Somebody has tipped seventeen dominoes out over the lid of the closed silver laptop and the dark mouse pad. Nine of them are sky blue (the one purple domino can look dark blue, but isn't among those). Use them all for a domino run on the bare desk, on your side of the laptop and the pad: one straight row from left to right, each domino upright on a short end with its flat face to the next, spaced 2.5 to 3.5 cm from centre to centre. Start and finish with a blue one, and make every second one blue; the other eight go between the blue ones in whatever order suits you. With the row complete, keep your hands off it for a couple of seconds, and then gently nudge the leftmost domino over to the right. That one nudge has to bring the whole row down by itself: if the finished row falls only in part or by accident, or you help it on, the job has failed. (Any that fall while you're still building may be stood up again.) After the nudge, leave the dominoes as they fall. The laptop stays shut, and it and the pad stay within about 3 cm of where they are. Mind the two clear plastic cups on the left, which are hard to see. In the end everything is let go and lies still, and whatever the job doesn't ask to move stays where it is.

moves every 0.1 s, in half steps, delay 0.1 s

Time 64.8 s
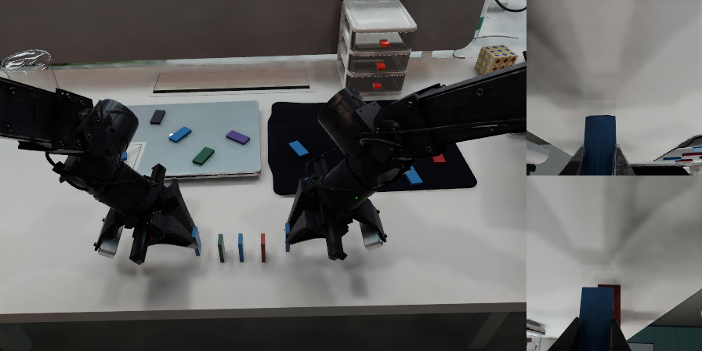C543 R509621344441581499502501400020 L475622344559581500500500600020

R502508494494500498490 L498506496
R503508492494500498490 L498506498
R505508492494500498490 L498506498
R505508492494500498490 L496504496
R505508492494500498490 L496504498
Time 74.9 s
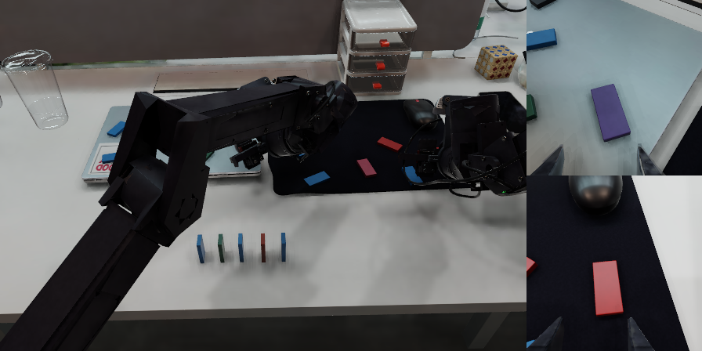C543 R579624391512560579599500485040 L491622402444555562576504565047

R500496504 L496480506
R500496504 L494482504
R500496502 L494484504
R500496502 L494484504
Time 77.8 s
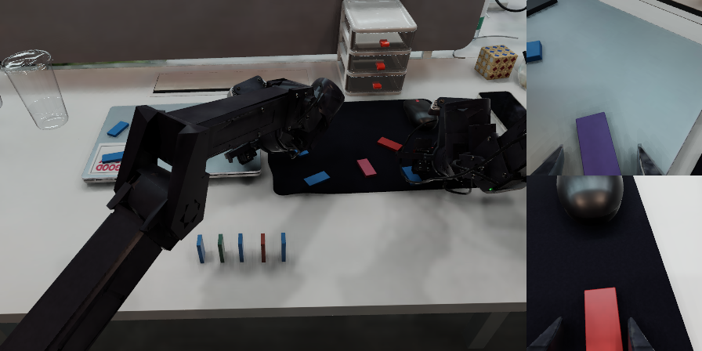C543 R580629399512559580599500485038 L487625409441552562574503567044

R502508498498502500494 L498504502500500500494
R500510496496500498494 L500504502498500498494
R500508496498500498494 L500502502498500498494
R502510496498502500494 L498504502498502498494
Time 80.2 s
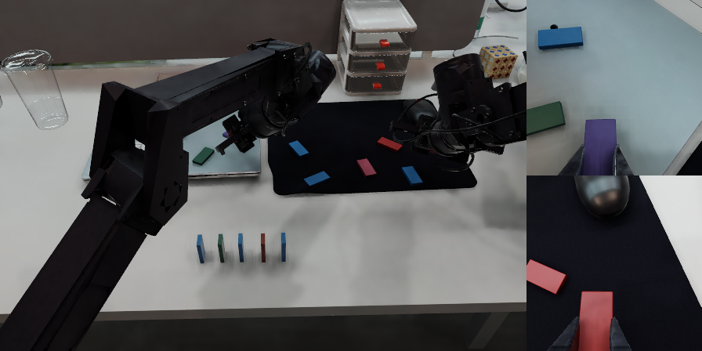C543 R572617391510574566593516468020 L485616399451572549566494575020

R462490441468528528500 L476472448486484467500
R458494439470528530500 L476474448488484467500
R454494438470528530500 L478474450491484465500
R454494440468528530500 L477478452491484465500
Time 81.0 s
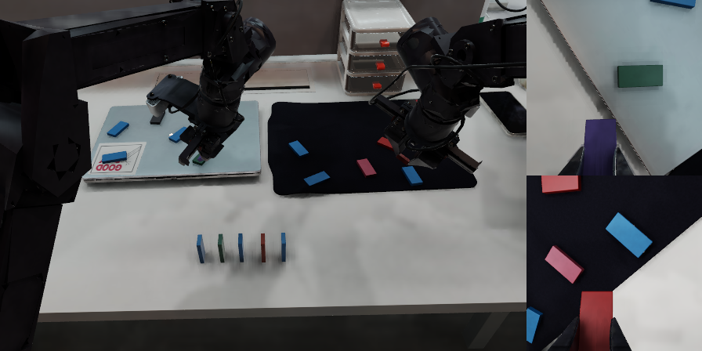C543 R554610373496593537568530434020 L476611378480595524544487589020

R452506440468528528500 L480490450491484465500
R452508442468526528500 L480492450491484465500
R450510442468526528500 L481494452491484465500
R448510444468526526500 L483496453489486465500
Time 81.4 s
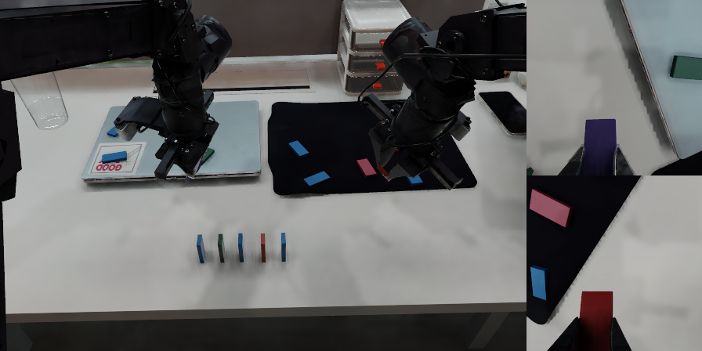C543 R543610363481596522549529418020 L471611366501599513529487595020

R448512444468528526500 L484500451488486467500
R450514444468528526500 L484502451488486467500
R450518444468528528500 L486504451489484465500
R448518450470526528500 L487508453491484465500
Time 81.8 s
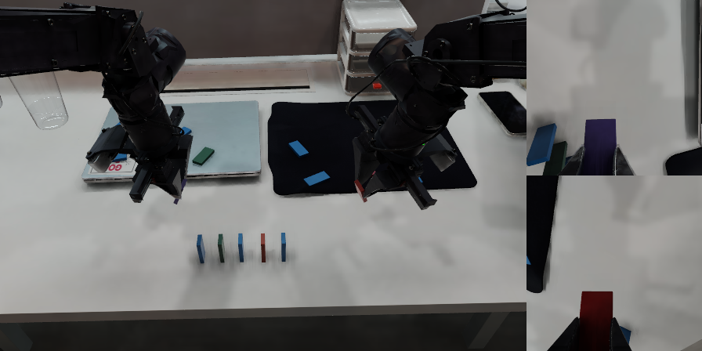C543 R534612355469594511533521408020 L468612357518598506518491598020

R445516454470526528500 L487510453491486465500
R449520458472526526500 L493514457490486467500
R455522461472524524500 L497516464490488469500
R472514474481516515500 L501508480496494480500
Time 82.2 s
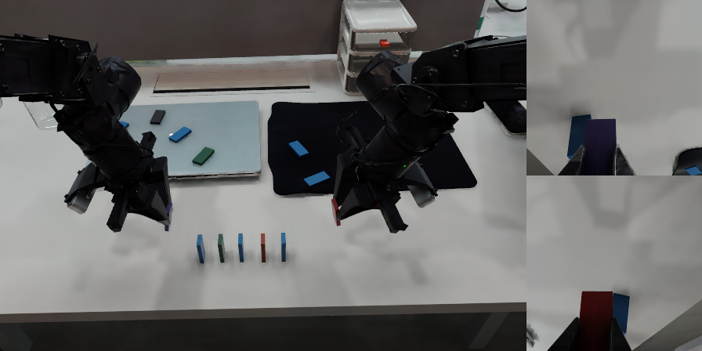C543 R525615348454589503515511402020 L465616347537593501507497600020

R475514480485512513500 L503508486497494482500
R477520480485512511500 L505510488499494484500
R479520480485510511500 L503512488497494486500
R483518485487508509500 L504508494499496488500
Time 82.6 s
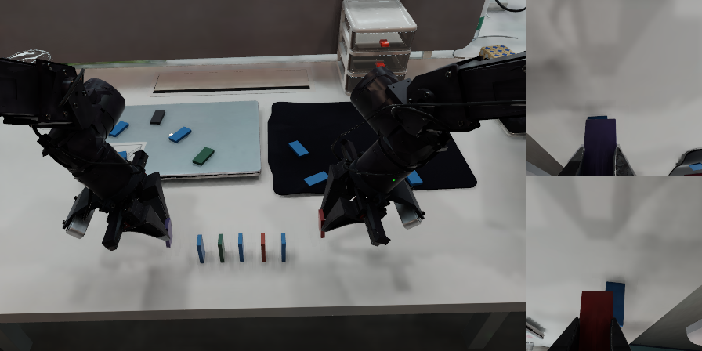C543 R520617346446584501507506400020 L465619344546589499503499600020

R487520485488506505500 L506508496499496490500
R489520485488506503500 L506508496499496490500
R491518487490504503500 L506506498499498492500
R493518487492504503500 L506506498498498494500
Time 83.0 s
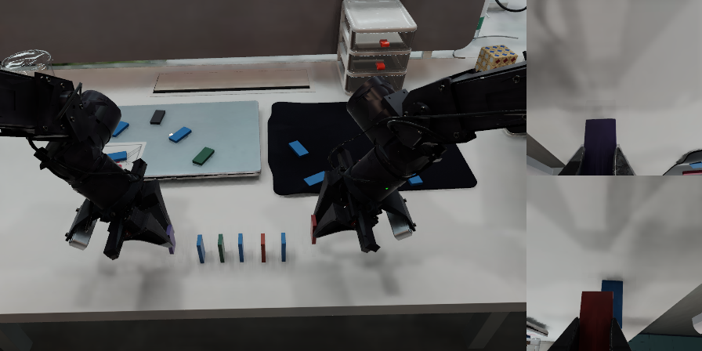C543 R518619345443582500504503400020 L466621343550587499501500600020

R493520487492504503500 L508508499498498494500
R493518487490502501500 L506508498498498494500
R495516490492502501500 L506506500
R497514490492502499500 L504502502
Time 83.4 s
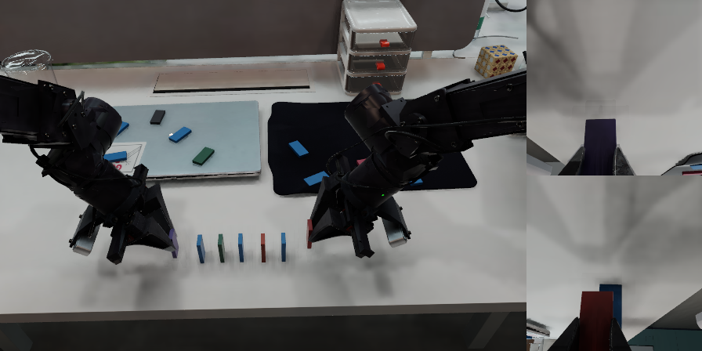C543 R517621345441581500502501400020 L467623343551586499500501600020

R499510490494502500500
R501510488492500499500
R501508490494500500500
R503508490494500498500
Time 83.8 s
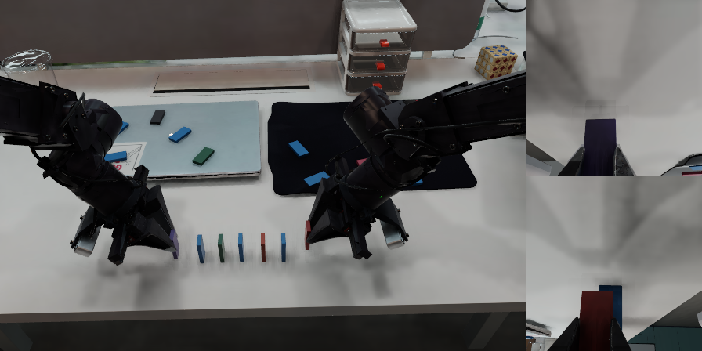C543 R516621345441581500502501400020 L467623343552586499500501600020

R503508490494500498500
R503508490494500498500
R503508490494500498500
R503508490494500498500
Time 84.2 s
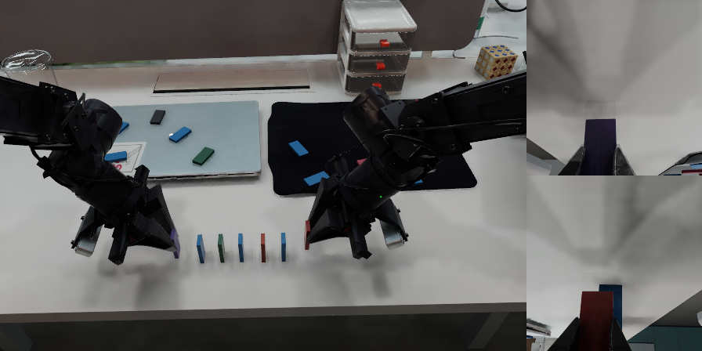C543 R516621344441581499502500400020 L467623343552585499500501600020

R503508490494500498500
R503508490494500498500
R502506494
R500504496
hold
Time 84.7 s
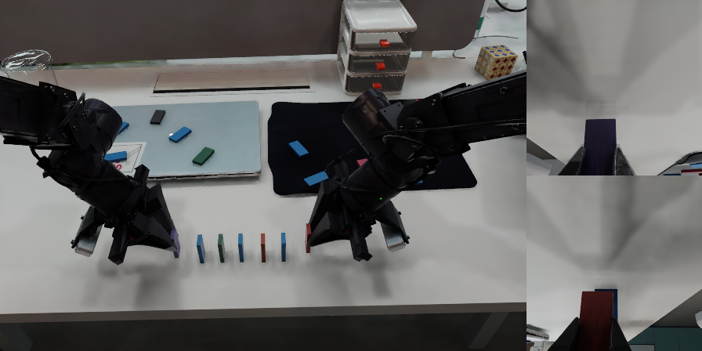C543 R516622344442581498502499400020 L467623343552585499500501600020

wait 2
R498506496498500500490 L504506498500500498490
R494510494 L506510498
R494510496 L504510498
R494508500 L506508498
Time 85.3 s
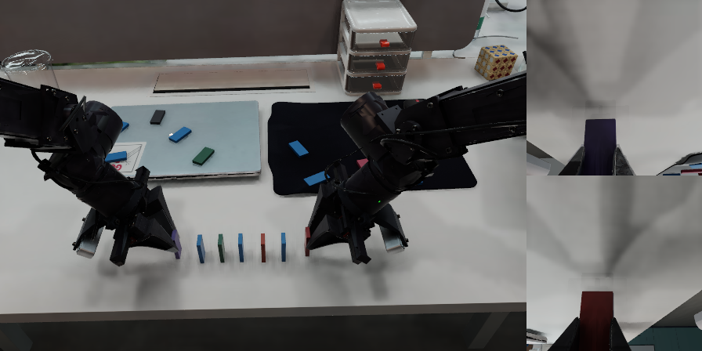C543 R516623343442581497502498400020 L468624343553585500499501600020

R494510500 L508510497
R494510500 L506512496
R496508500 L504510498
R498504502 L504506498
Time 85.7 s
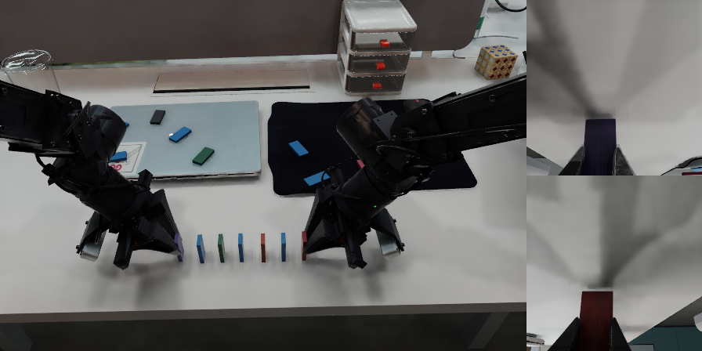C543 R515624342442581497502498400020 L469625343553585500499501600020

R500504502 L504504498
L502502496
hold
hold
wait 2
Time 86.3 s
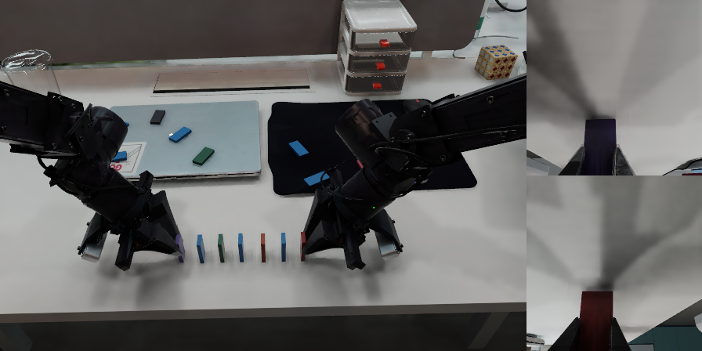C543 R514625342442581497502498400020 L469626343553585500499501600020

hold
hold
R500500500500500500518 L500500500500500502518
R500500500500500500518 L500500500500500502518
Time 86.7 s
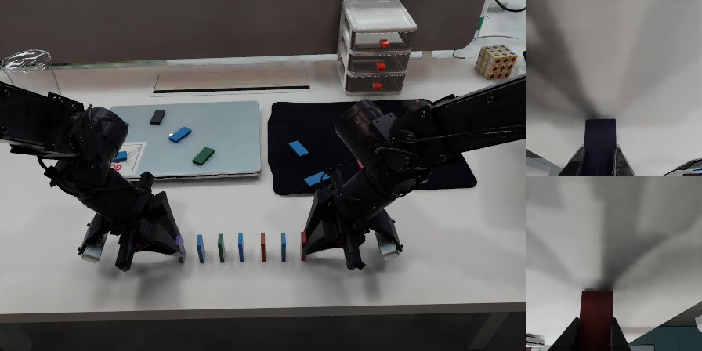C543 R515625343442581497502498400029 L469626343553585499500501600029

R500500500500500500513 L498500500500500502512
hold
hold
hold
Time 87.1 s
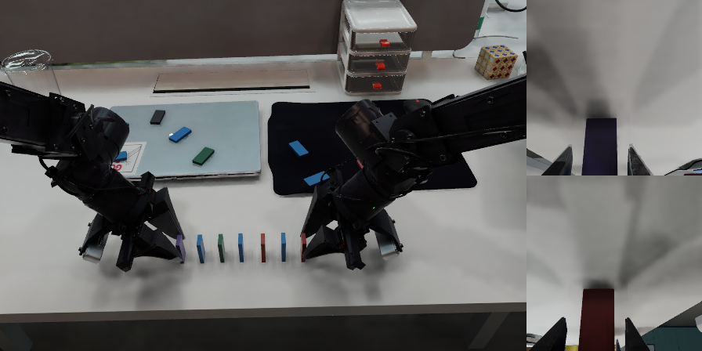C543 R515625343442581497502498400036 L469626343553585499500501600036

hold
R504494500 L494492504
R508488501502498498500 L488482503
R518478501506492494500 L480472504508508505500
R522468504513488491500 L473468506513514509500
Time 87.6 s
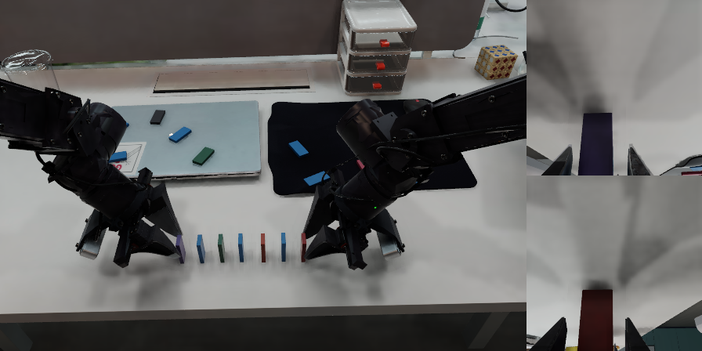C543 R516623343444583498504500400036 L467622344551586501502498600036

R528466506521482486500 L467466512521522514500
R532466506526476480500 L463466517525528518500
R537468509528472478500 L460470525527532520500
R539470509528470476500 L460472527527534520500
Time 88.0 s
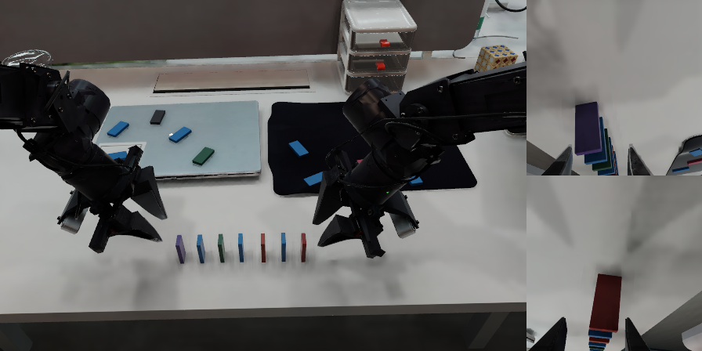C543 R522617344453588503519513403036 L460616348543590506519484597036

R541474511528472476500 L460476531529534520500
R543474513528472476500 L459478535529534520500
R545478517528472476500 L459480541529534520500
R545480519528472476500 L461482543529532520500
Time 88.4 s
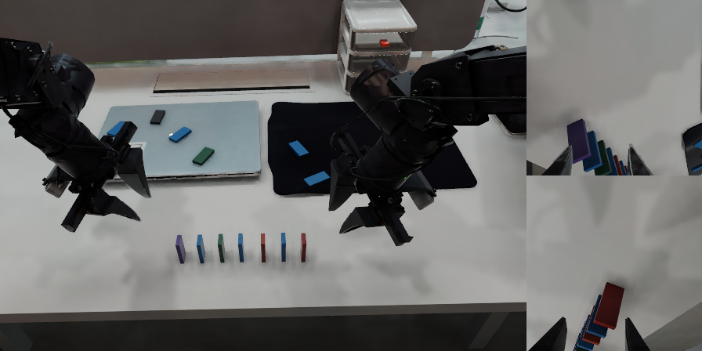C543 R528614346463592510535524409036 L454611354535592514538472588036

R545482521528472476500 L461488543529532520500
R544482523530470478500 L462490547531534520500
R544484525530470476500 L462492553530534522500
R544488525530472476500 L462492555530534522500
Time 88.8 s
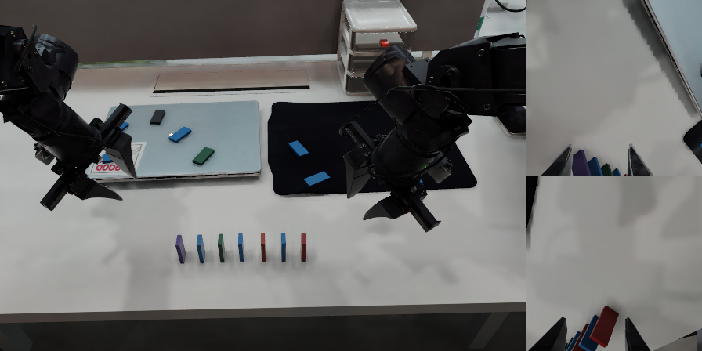C543 R537611351475594522556533424036 L447609363527593526560463571036

R544492527530472476500 L462494555531534520500
R544492529530472476500 L464496555531534520500
R544492531530470476500 L466496558532534522500
R542494533530470476500 L465496560532534522500
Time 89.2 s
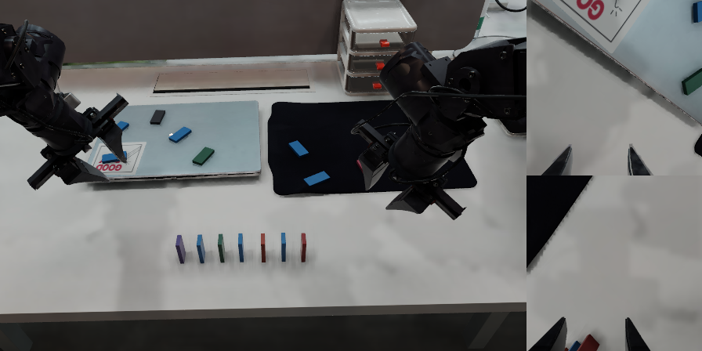C543 R544611355482593532571535438036 L441609370524591535575460553036

R540496533532472476500 L465496560533532520500
R540496535532472476500 L465498560533532520500
R539496537532472476500 L469498560535534521500
R537498537532472476500 L471498562535534521500
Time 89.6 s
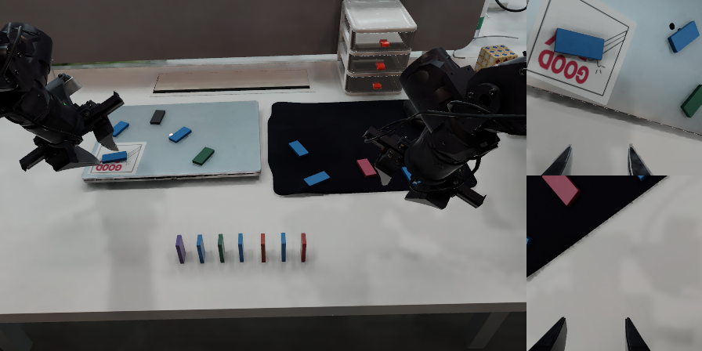C543 R552612360488588546586533460037 L434609381521585549589463526036

R537500537532472476500 L471500562533534520500
R535500539532470476500 L473502560533534520500
R533502541532470476500 L473502562535536521500
R531502540534472476500 L475500564535536521500
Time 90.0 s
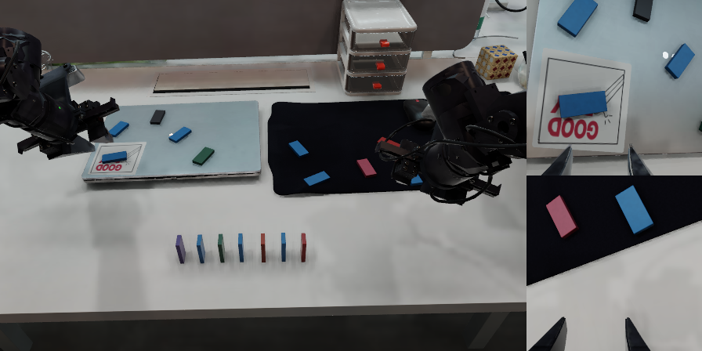C543 R558615365490582557594526478037 L430611390522579558595470505036

R529504540534472476500 L475504564535534521500
R527504542534472476500 L479504563535534521500
R521506540532472478500 L482506559535532521500
R515508535530474480500 L484504553533530518500
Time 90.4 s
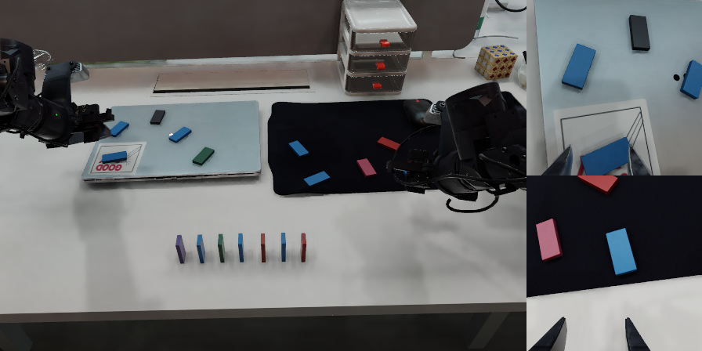C543 R565619371490571570599514500037 L425615401527569567596483479036

R508498527521482488500 L491498535523520512500
R504498524517486489500 L494500532519518509500
R504502522517486491500 L496502532519518509500
R505504516515488493500 L494504526515514509500
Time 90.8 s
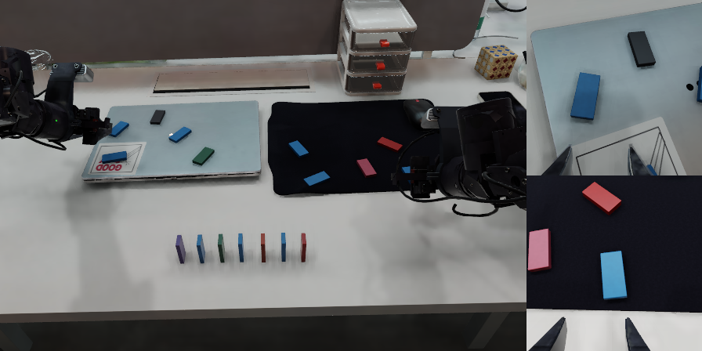C543 R566621374489566574599507509037 L424617405530565570594490469036

R501500516513490493500 L494502522514510507500
R501498516512492495500 L498500522514510507500
R501502514510492495500 L498502522514510505500
R499498512508494497500 L499500516510508505500
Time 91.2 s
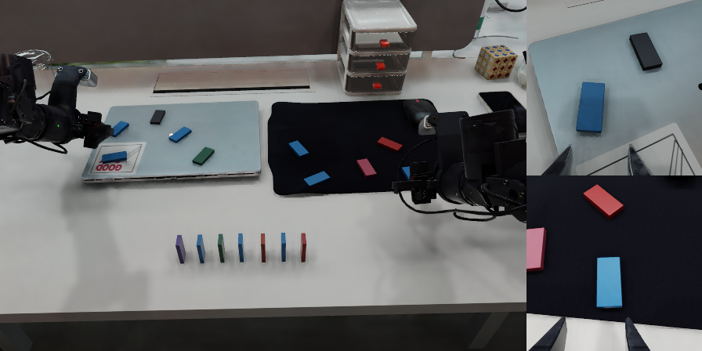C543 R567623376487563577599503514037 L424619408531563571593495463036

R499498512508494497500 L499498516510506503500
R499502510508494497500 L499500516510506503500
R499500508506496496500 L499500514510506503500
R499496508506498498500 L499498510508506503500
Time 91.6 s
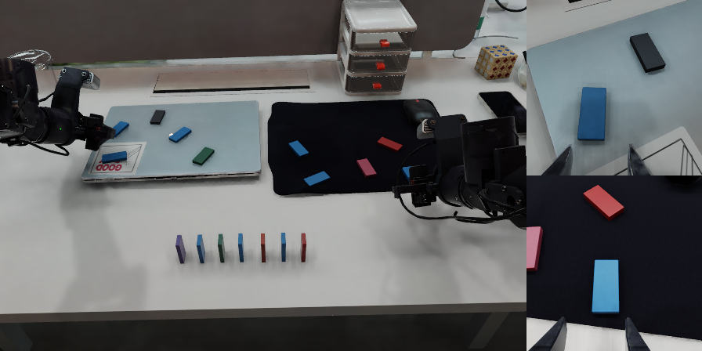C543 R567624377487561578599501516037 L424621409532561572592497461036

R497494508506498498500 L499496510508504503500
R498494506 L499496508506504502500
R498494506 L499494508506502500500
R498494504 L500494506
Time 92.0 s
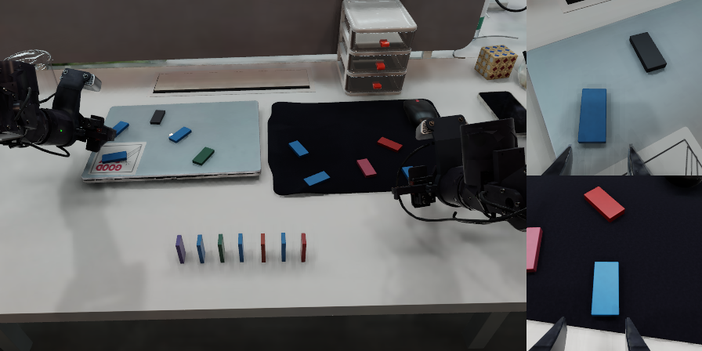C543 R567624377487561578599500517037 L424621410533561573592499460036

R498494504 L500494506
R498492504 L500494506
R498492504 L500496504
R498492504 L500496504
R498494504 L500496504
R500494504 L500496504
R500494504 L500494504
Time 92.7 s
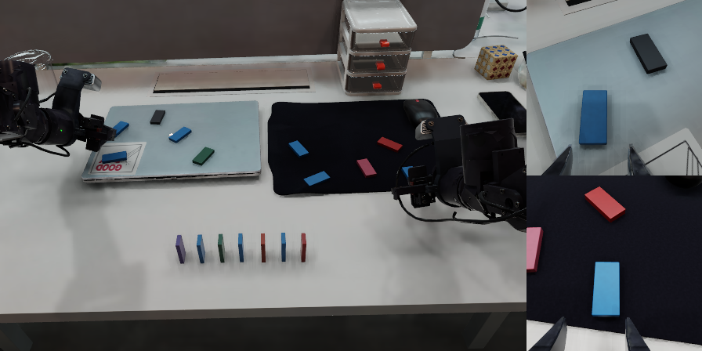C543 R567624378486560579599500517037 L424620410533560573592499460036

R500494504 L500496504
R500494504
R500496504
R500496502
R500494504
R500494504
R500494504
R500494502
R500494504
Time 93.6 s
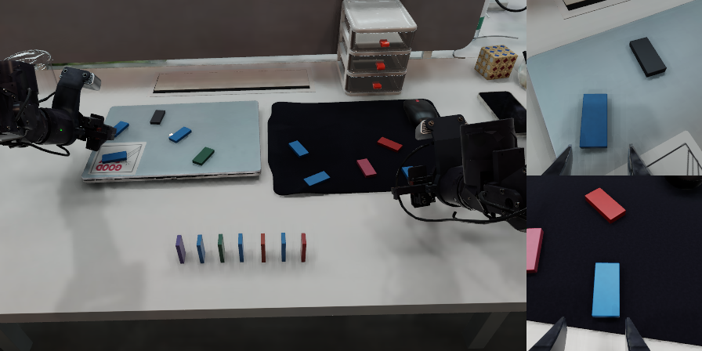C543 R567624378486560579599500517037 L424620410533559574591500459036

R500496504
R500494504
R500494504
R500496502
R500496502
R500496504
R499506512 L501508508
R496514522 L505516518
R496520528 L506524523
R498520532 L508524525
R498516528 L506518521
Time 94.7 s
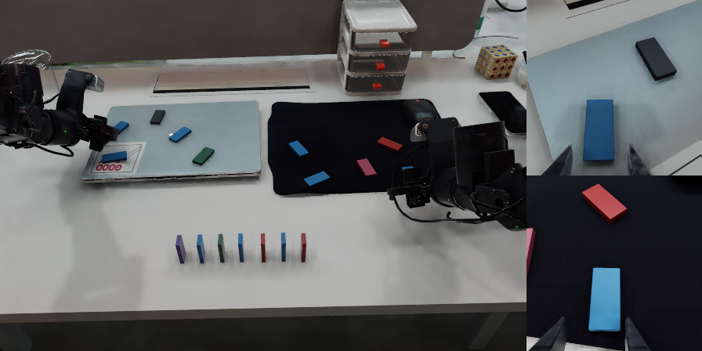C543 R566628382487561578599500517037 L424624414534559574591499459036

R498512522 L505514516
R499506516 L503508512
R499506508 L502508506
R500504502500502500463 L502508502498498502464
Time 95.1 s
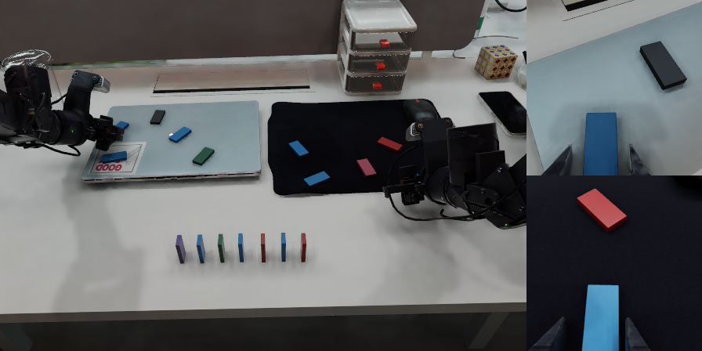C543 R566630385486559580598500517030 L425625417534558574591500459029

R502504500498502500463 L500506500498498502464
R502504498498502500477 L502508498496498502478
R502506498498502500481 L502506496496500500481
R502506498498502500481 L502506496496500500481
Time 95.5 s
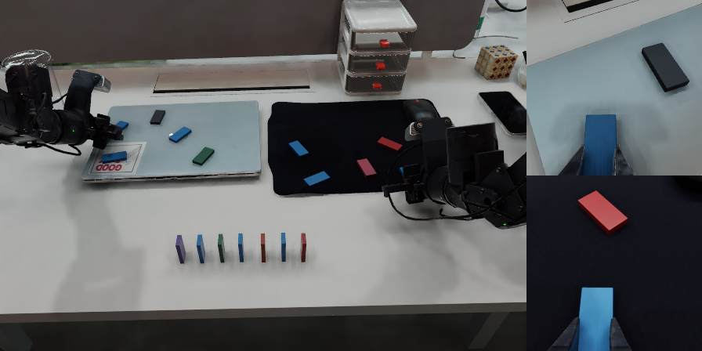C543 R566630385486559580598500517020 L425625417533558574591500459020

R502504498498502500481 L502508496498500500481
R502496496 L502498494496498500490
R502490494 L503488490
R501478490492508505490 L503478482490492495490
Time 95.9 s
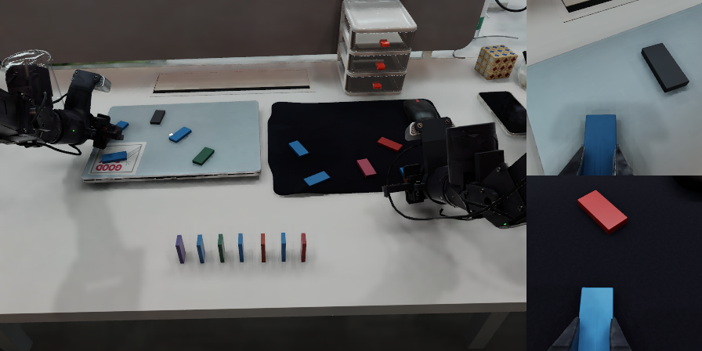C543 R566629384486560579599500517020 L425625417533559574591499459020

R499468488487512509490 L504466476486486493490
R497462486481518515490 L504462468479478488490
R495466482477524518490 L509466461473474484490
R494466477472526522490 L512472453467472482490
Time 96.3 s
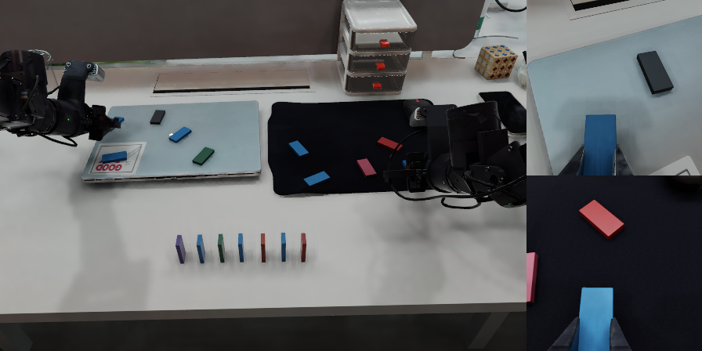C543 R565622383489566575599509507020 L426618412530564571595490470020

R492468473472526522490 L512478449467470480490
R490468471472528522490 L514482445467470480490
R486470469470528520490 L516484445469470482490
R486470467470528520490 L518488441467470482490
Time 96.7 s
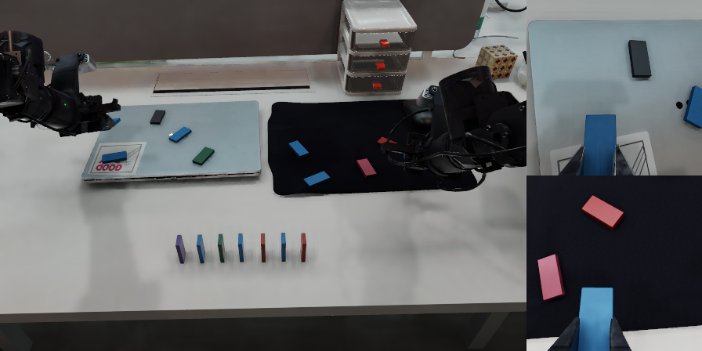C543 R562615379490576565597522489020 L428613403526573563596474490020

R487472465472528520490 L518490441467468482490
R485474465472528520490 L517492439467468482490
R481474464472528522490 L519494439467470482490
R477474462472526522490 L519496439467470482490
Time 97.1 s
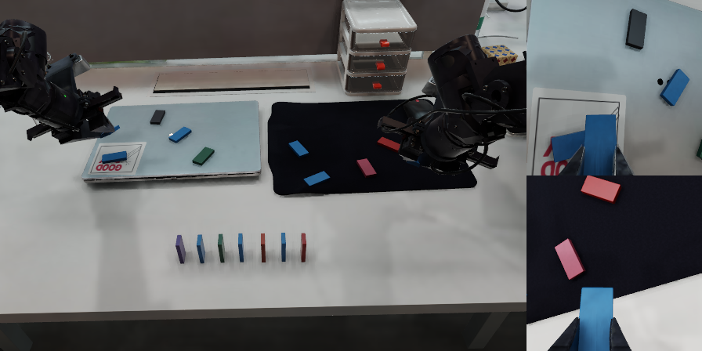C543 R558609373490584553590530470020 L432610394525581553592463513020

R475478460472526522490 L519498439467470482490
R473482460472526522490 L521498437467470484490
R473484460472526522490 L521500437467470484490
R471490460472526522490 L523502438467470484490
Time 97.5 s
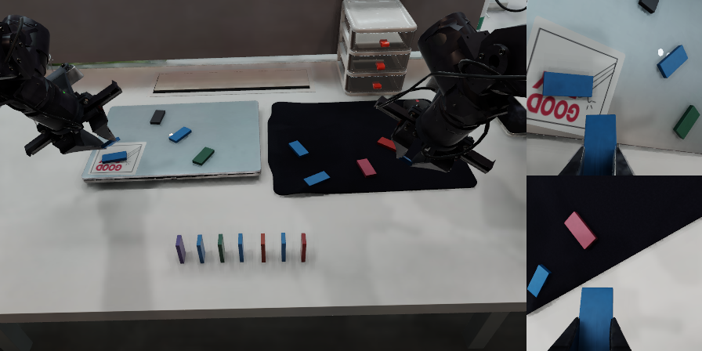C543 R553605367485590542580536451020 L436609384526587542583457536020

R469494458470528520490 L521504437467468482490
R467498457470528520490 L523504438467468482490
R467500459470526520490 L523504438467470482490
R467506461470526522490 L527504438467472482490
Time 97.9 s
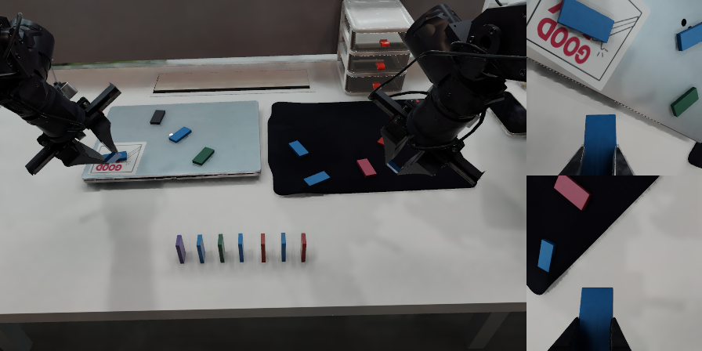C543 R546604359478594528564535431020 L440609373530590530567457561020

R467508461472526522490 L527506436467472482490
R467512461472526520490 L529508436467470482490
R467516463470526520490 L527508438467470482490
R467522463470526520490 L529510440467470482490
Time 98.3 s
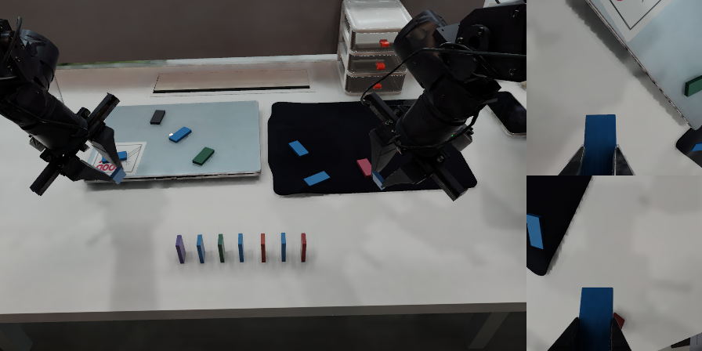C543 R539606353469594517547530417020 L445610364537591519549463579020

R466524465470528520490 L529512440467470482490
R466526469472528520490 L531514440467470482490
R468528474472526522490 L531514440467472482490
R468530476472526522490 L530516442467472480490
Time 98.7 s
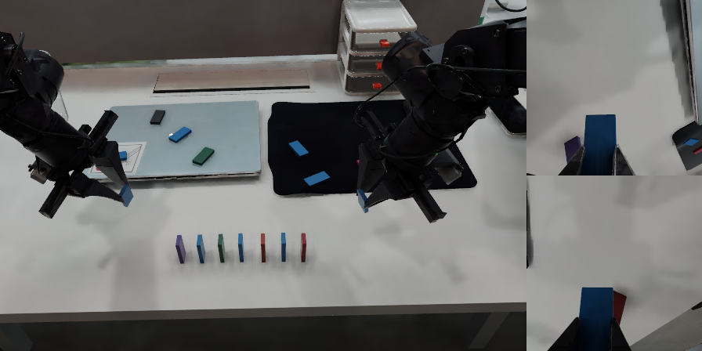C543 R534610349461592508532522408020 L449612356543589512533472590020

R468530478472526522490 L532518444467470480490
R469530482474524520490 L530520450467472482490
R473528484477522518490 L529520460471474484490
R483516491485514513490 L518514473481484491490
